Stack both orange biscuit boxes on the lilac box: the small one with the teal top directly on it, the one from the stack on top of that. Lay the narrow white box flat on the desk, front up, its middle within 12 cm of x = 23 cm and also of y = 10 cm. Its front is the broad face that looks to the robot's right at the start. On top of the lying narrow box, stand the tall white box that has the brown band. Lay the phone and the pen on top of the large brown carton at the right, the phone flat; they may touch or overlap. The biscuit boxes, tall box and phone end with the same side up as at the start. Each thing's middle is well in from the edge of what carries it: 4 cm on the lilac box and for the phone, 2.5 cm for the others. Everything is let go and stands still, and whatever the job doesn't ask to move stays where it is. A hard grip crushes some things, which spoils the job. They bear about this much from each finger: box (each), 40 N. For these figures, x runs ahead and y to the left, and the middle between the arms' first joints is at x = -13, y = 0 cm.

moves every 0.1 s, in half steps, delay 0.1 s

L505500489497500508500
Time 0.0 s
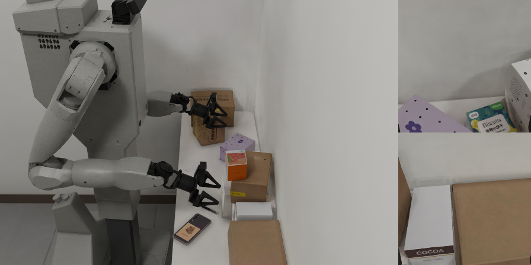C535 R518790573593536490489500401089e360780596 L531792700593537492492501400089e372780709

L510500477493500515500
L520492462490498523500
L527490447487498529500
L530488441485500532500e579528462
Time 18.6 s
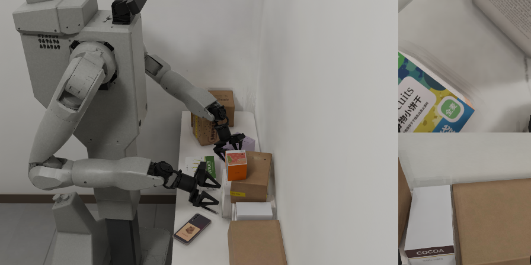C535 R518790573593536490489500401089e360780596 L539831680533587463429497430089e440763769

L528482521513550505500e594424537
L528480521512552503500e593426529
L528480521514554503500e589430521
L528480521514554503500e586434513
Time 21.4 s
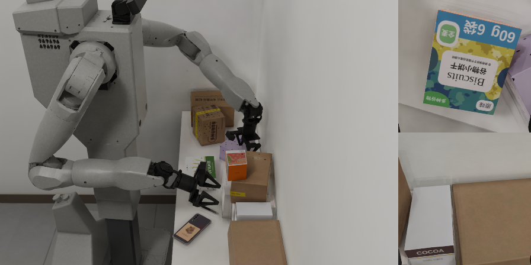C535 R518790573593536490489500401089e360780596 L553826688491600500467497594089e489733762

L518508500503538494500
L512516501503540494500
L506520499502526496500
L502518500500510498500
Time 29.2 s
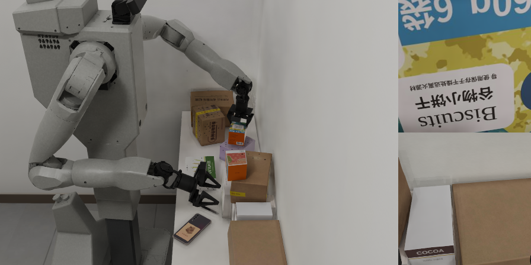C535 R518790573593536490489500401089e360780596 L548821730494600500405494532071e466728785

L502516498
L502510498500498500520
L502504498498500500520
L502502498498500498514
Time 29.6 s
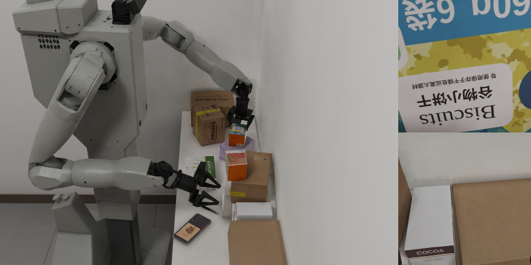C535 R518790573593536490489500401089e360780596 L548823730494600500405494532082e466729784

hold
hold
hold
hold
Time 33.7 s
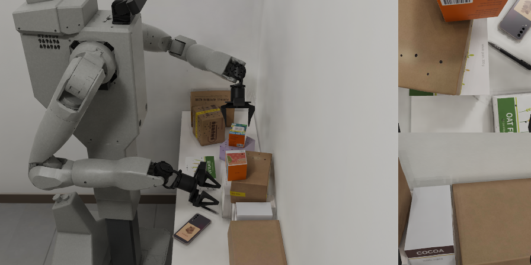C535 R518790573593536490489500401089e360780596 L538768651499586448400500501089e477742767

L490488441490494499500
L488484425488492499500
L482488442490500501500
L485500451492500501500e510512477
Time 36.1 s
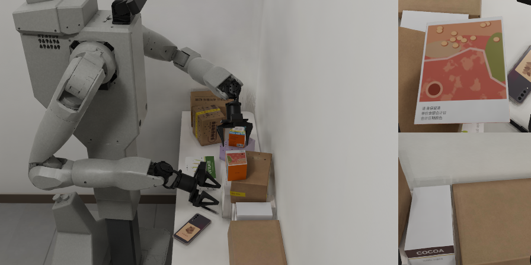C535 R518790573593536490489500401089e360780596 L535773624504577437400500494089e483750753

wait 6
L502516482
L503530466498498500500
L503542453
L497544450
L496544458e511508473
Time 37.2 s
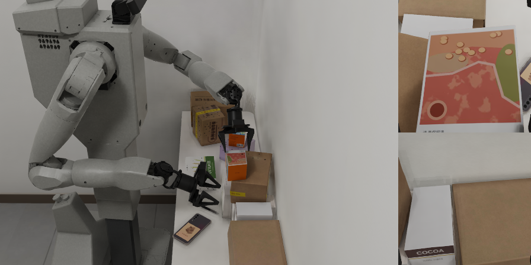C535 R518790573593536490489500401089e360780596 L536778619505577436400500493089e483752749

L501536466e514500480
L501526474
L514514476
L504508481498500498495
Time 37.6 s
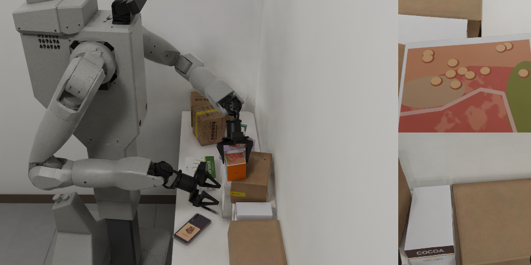C535 R518790573593536490489500401089e360780596 L536786613504577437400499493089e485753745

L499502490498500498495
L500502498500500498490e504494502
L500502500500500500490e504494502
L498502500500500500490
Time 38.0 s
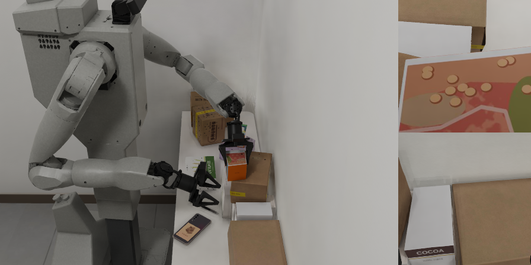C535 R518790573593536490489500401089e360780596 L536787611505577436400500493079e485754743

L504496500500500500490
L500500500500500500490
L498500498500500500490
L500500500500500500490
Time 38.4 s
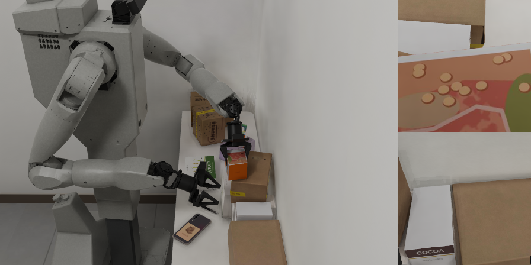C535 R518790573593536490489500401089e360780596 L536786611505577436400500493069e485753743

L500500500500500500495
L500500500500500500495
L500484500500500500495
L500466500500500500505
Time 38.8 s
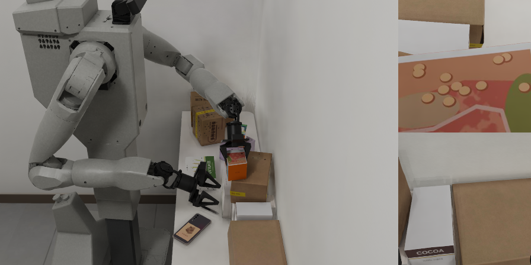C535 R518790573593536490489500401089e360780596 L536787611504577436400500493069e486753743

L502450500
L504444500e525468510
L502466500e521474508
L504484502
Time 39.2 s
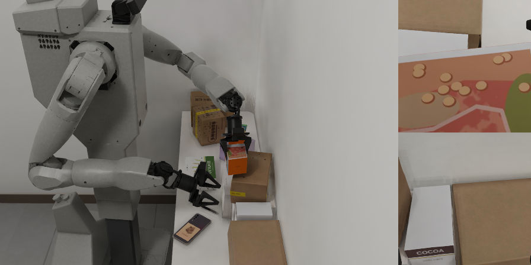C535 R518790573593536490489500401089e360780596 L535779610504576435400499493069e488750744

L506496503
hold
hold
hold
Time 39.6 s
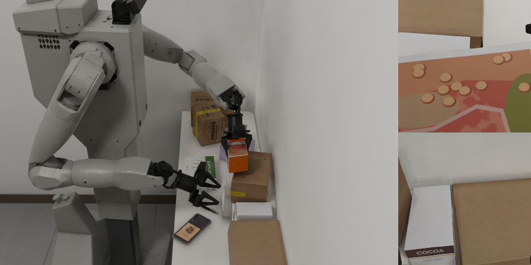C535 R518790573593536490489500401089e360780596 L536777611505576435400500493069e489748745

hold
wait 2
L503500530
L506500560500502500500
L508500556
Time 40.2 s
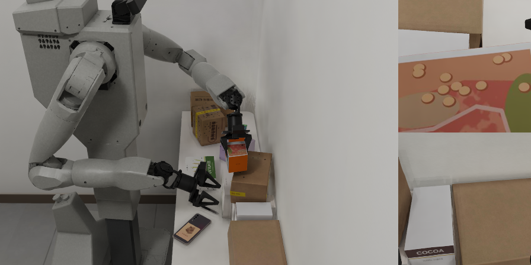C535 R518790573593536490489500401089e360780596 L536777613504576436400500494069e488748747

L512502559
L506498560500502500500e494458557
L501498572500504500500e491448567
L515498565
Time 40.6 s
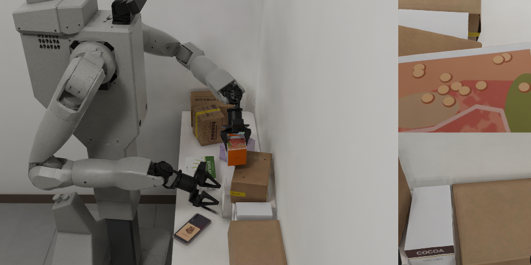C535 R518790573593536490489500401089e360780596 L535779625502577436400498496069e486743756

L522492562500500496500
L510496563
L504502574500504500500
L508504563
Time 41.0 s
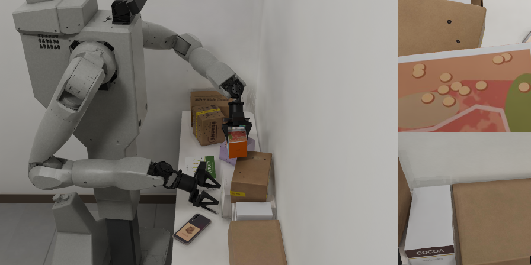C535 R518790573593536490489500401089e360780596 L538779637502576436400500497069e483736766

L508504559500502500500
L506502562
L508506576500504500500
L510506563
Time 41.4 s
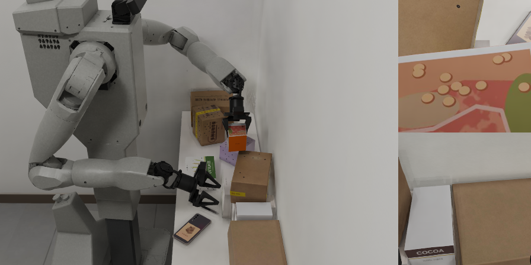C535 R518790573593536490489500401089e360780596 L539779649500576435400499499069e478732774

L510508559
L506506562500502500500
L503510572500504500500
L506510562
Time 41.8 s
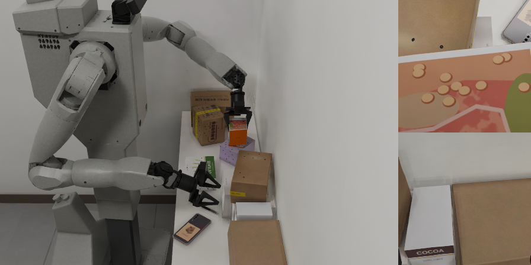C535 R518790573593536490489500401089e360780596 L540781661499576436400500501069e473727780

L508512561500500500500
L505512564498504500500
L506514574
L508514561
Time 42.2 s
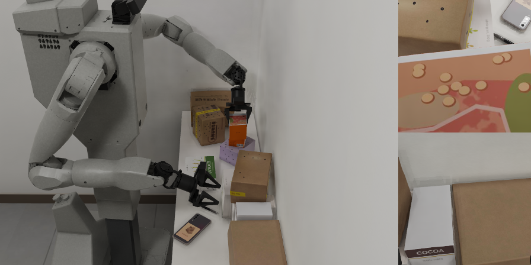C535 R518790573593536490489500401089e360780596 L541783673498576435400500503069e468723786

L506514560502500500500
L502516560500504500500
L505520572
L508518561502500502500
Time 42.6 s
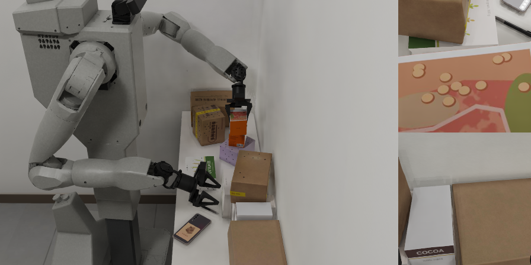C535 R518790573593536490489500401089e360780596 L543785684498576435400501504069e464720790

L506518560502502502500
L504518560
L505522568500504500500e475500513
L504520558e479502508
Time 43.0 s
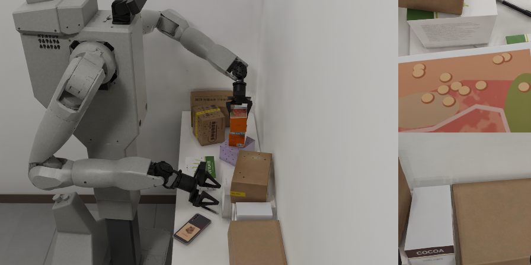C535 R518790573593536490489500401089e360780596 L544789696496577436400500507069e461718792

L502526556
L496534557498502502500
L505532566498504500500
L506524556
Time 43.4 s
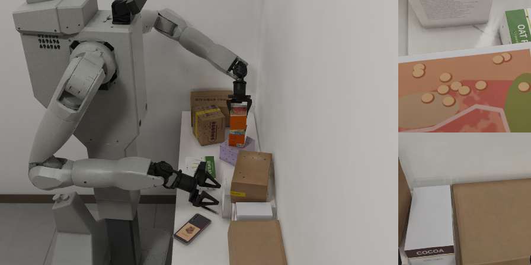C535 R518790573593536490489500401089e360780596 L545794708495577436400501508069e457718794

L504528542
L501530528
L501534526500502502500
L500530520
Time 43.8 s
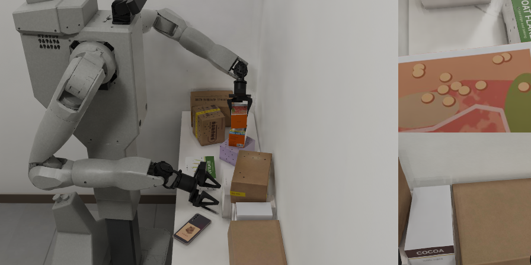C535 R518790573593536490489500401089e360780596 L546799717496577436400501508069e456718794

L501522514
L501514506
L500512500
L500514496
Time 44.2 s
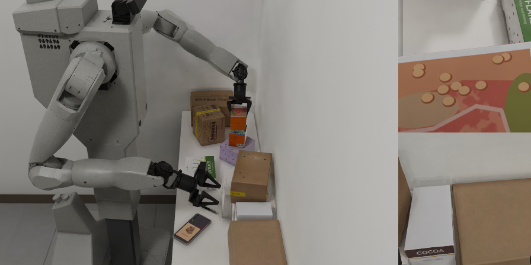C535 R518790573593536490489500401089e360780596 L546803720495577437400500509069e456719794

L498518496
L498518496
L500516496
L500512496
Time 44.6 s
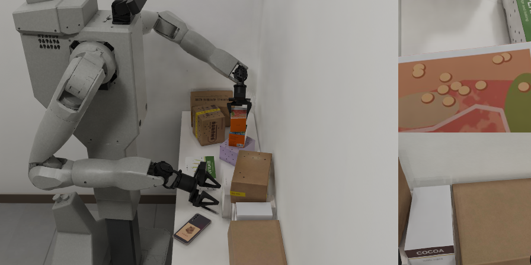C535 R518790573593536490489500401089e360780596 L546806720494577437400500509069e457720793

L500508496
L502502496
hold
hold
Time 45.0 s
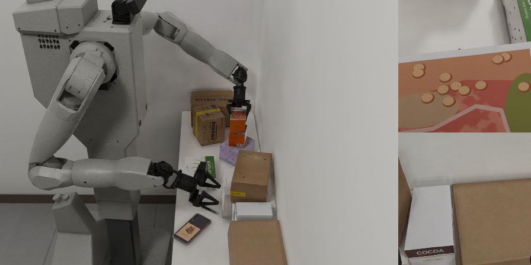C535 R518790573593536490489500401089e360780596 L546807720494577437400499509069e457721793

hold
hold
hold
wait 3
L500500500500502500522
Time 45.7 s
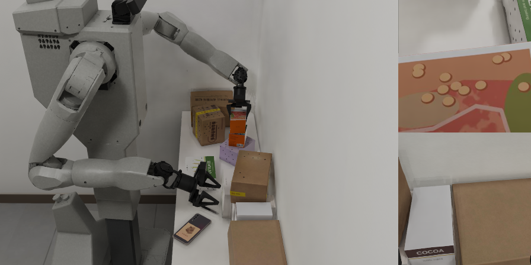C535 R518790573593536490489500401089e360780596 L546807720494577437400500509069e457721792

L500500500500502500522
L500500500500500500515
hold
hold
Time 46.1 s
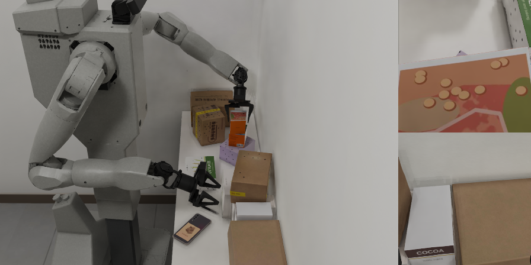C535 R518790573593536490489500401089e360780596 L546808720494577436400500510089e457721792

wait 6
R493516511500496502500 L501486514
R488534521500492502500 L503468528
R483554532500488502500 L506460538
R479570534500488504500 L510456539500500498500
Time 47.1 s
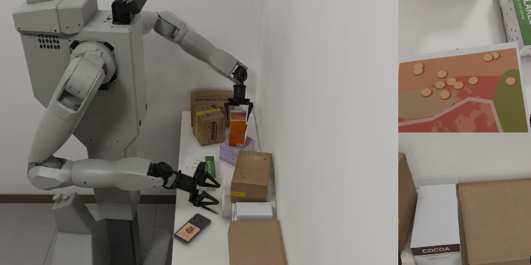C535 R517793576593535493492501400089e359780596 L545805722493577436400499510089e456720793

R481566530500488504500 L507462531
R503556526500490504500 L505460528
R520548516498492504500 L503456526
R527540513500494502500 L504454524
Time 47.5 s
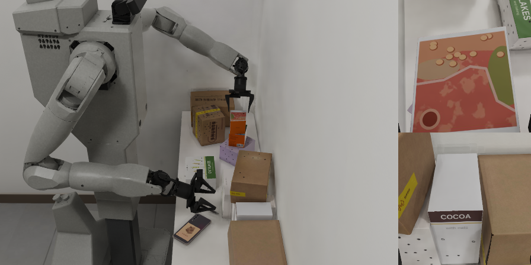C535 R515806581592539500499501400089e357778594 L546798728493577436401499510089e454716796

R529524511 L506460519
R517514506500498500500 L503478512
R514510503 L501482506
R516508500 L498480504
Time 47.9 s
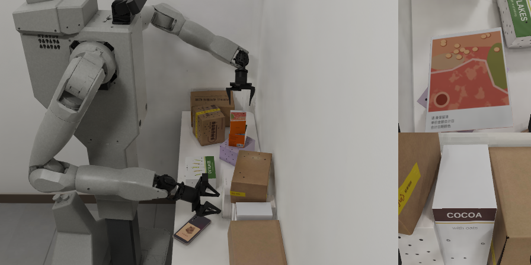C535 R519810583592539502501501400089e361781593 L548791731494577436400501510089e453712797

R518506500 L498480504
R518504502 L501480508
R516504502 L503482506
R514506501 L500482504
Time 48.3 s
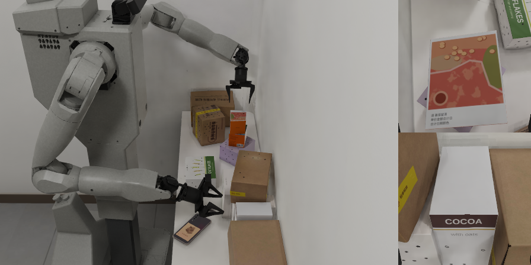C535 R522811583592539502502501400089e364782593 L547788732494577436401500510089e452711798

R514506501 L500482504
R510504501 L500488504
R506502501 L502494504
hold
